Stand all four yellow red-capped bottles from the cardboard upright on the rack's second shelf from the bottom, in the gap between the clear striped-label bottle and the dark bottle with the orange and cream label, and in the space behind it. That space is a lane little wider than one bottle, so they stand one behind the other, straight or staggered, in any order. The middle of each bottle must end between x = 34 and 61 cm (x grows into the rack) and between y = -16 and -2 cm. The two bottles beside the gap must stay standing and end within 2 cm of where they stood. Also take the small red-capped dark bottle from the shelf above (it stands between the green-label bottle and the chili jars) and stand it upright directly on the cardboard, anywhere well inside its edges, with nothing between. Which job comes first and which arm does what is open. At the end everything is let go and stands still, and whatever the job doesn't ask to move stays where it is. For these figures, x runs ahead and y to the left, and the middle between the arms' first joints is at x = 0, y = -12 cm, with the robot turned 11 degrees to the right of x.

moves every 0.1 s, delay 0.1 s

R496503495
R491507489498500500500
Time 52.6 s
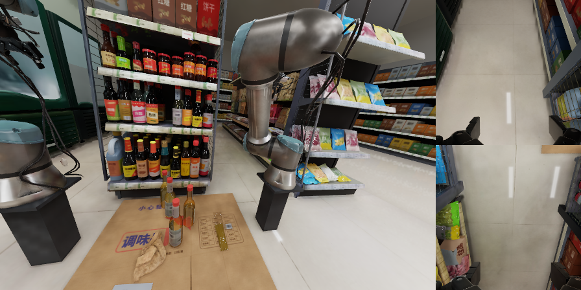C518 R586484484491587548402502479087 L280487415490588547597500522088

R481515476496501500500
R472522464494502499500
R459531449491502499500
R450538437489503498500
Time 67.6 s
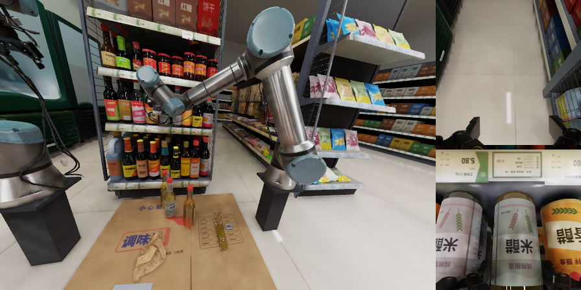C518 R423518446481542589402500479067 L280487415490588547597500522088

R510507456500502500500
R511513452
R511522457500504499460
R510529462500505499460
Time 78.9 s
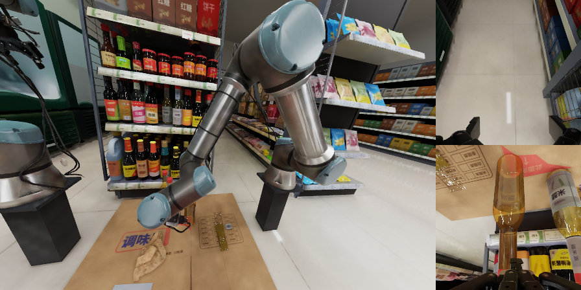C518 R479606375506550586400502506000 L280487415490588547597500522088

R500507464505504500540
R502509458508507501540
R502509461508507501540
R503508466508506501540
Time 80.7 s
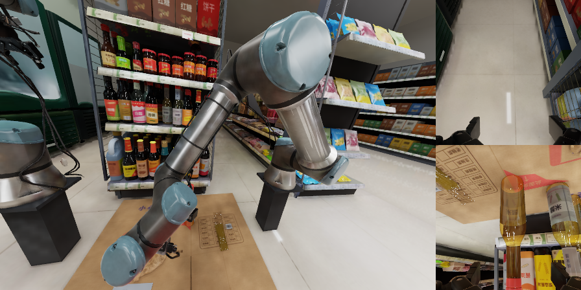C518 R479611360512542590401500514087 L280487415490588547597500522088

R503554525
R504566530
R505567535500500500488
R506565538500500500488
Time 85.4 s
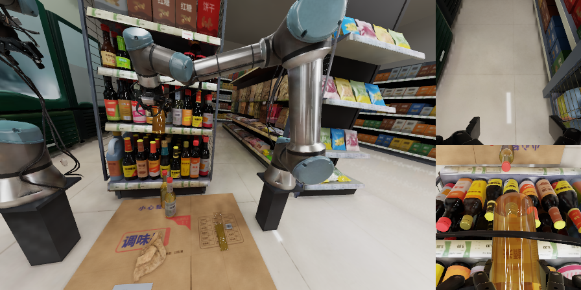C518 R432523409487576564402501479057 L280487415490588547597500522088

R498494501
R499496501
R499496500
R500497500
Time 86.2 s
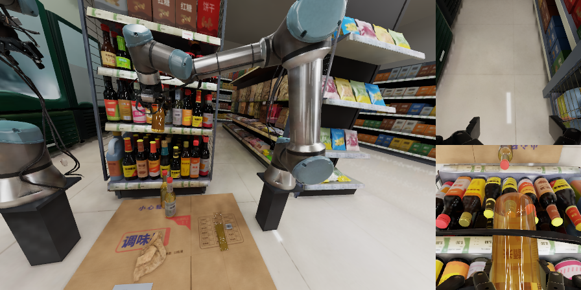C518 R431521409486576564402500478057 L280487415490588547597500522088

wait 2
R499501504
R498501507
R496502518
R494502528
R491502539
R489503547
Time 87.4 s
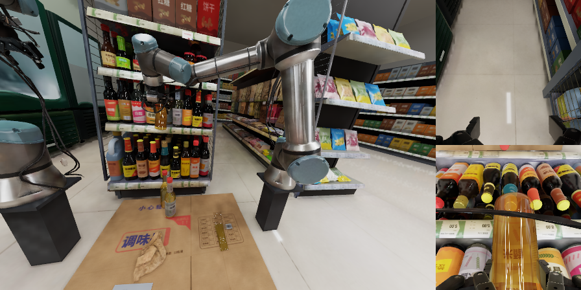C518 R428521424486576564402500479057 L280487415490588547597500522088

R492487533505500501490
R493482527506500501490
R494485525511500502490
R494489525515500503490
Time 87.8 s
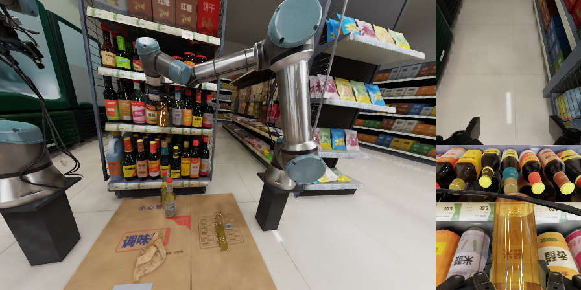C518 R426518433486574566402500479057 L280487415490588547597500522088

R494494525519500504490
R495499526521500504490
R495501524522500504490
R495502524523500504490
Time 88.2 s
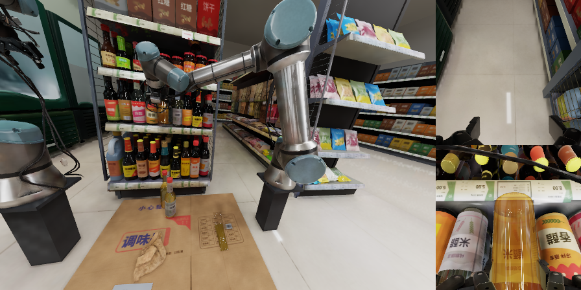C518 R424516439483563576402500479057 L280487415490588547597500522088

R496504520520500504490
R497506517517500503490
R498508513513500502490
R498509509510500502490
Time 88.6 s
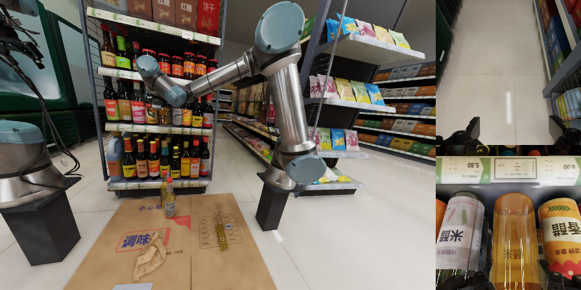C518 R423516444481548586402500479057 L280487415490588547597500522088

R499508506506500501490
R499507503504500500490
R500506501
R500505500
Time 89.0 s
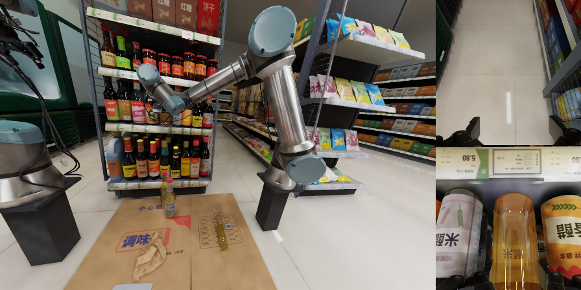C518 R423517446481542588402500479057 L280487415490588547597500522088

R500504500
R499503500
R499503500
R499502500
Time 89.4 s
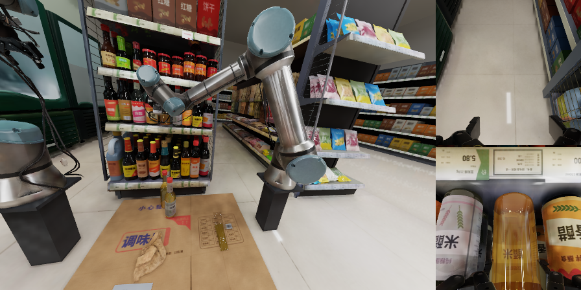C518 R423518446481542589402500479057 L280487415490588547597500522088

hold
hold
hold
hold
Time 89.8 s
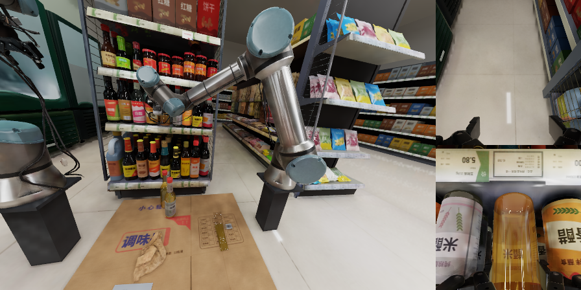C518 R423518446481542589402501479057 L280487415490588547597500522088

hold
R500499500500500501514
R500499499499500501509
R501499495499500501509
R502499490500500500509
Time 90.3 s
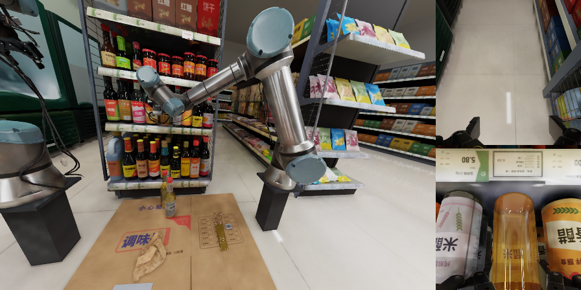C518 R423518446481542589402500479057 L280487415490588547597500522088

R505499477500500500509
R508501464
R511508457500502499500
R512514453500503500500
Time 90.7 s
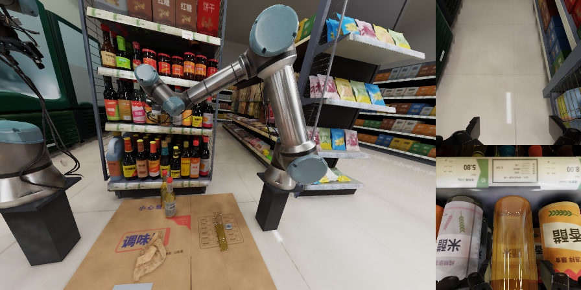C518 R423518442481542589402500479066 L280487415490588547597500522088

R511523458499504500460
R510529463499505500460
R508532476499504500460
R505533487500503500490
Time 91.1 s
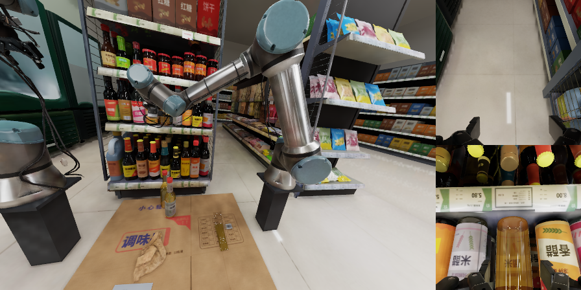C518 R426522432483542589402499482062 L280487415490588547597500522088

R503531501500502499460
R500527512500501499460
R499520521500501499473
R498514528500501499474
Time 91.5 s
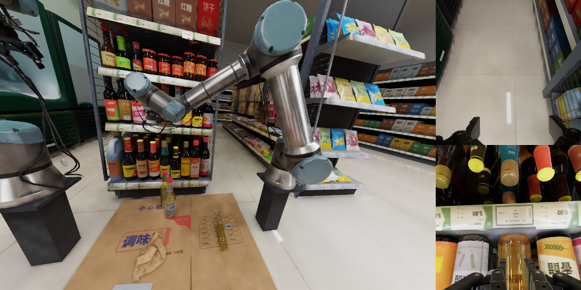C518 R426528430485542589401499484024 L280487415490588547597500522088

R497510532500500499478
R496507533500500499489
R496504535
R495503535
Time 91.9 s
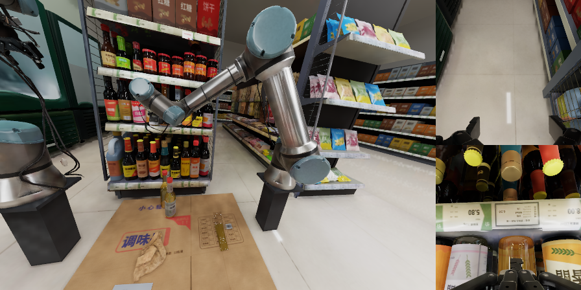C518 R425530438485542589401499484000 L280487415490588547597500522088

R495503536
R495503536
R496503532
R497503528
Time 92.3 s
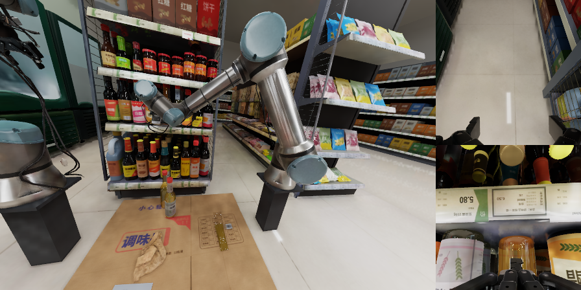C518 R424530445485542589401499484000 L280487415490588547597500522088

R498503520
R499503513
R499503508
R500503505
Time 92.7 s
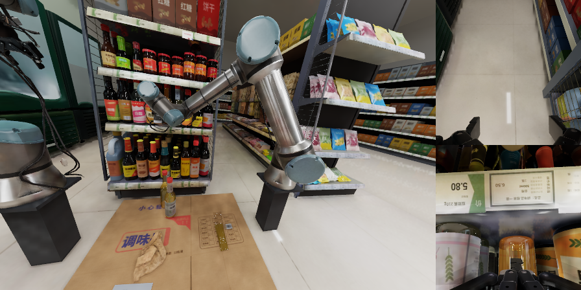C518 R424530451485542589401499484000 L280487415490588547597500522088

R500503503
R500502501
hold
hold
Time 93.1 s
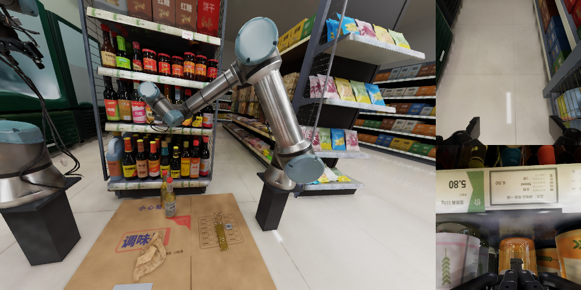C518 R423531452485542589401500484000 L280487415490588547597500522088

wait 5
R502499492
R503498486
R507497467
R511496450
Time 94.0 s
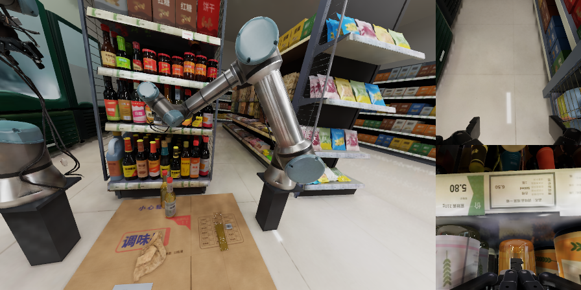C518 R424531450485543589401500484000 L280487415490588547597500522088

R515496431
R519495417
R522499409
R525504405500499500500
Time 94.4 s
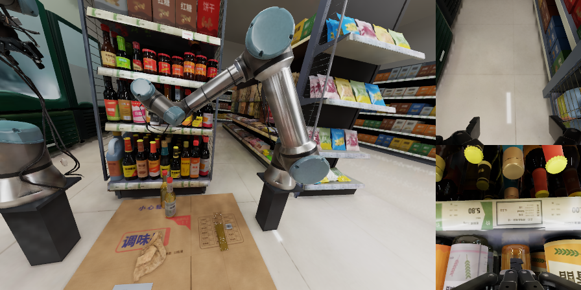C518 R427530435485543589401500484000 L280487415490588547597500522088

R529521409499496500540
R534538414498493499540
R537557423498490499540
R540571430497487499540
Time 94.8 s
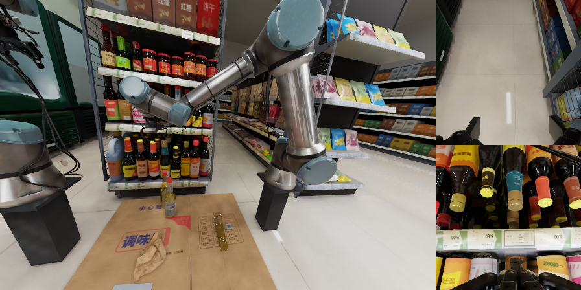C518 R433535413483543589402500481004 L280487415490588547597500522088

R542580435497486499540
R543587438496485498540
R543590439496485498540
R543590440496485498540
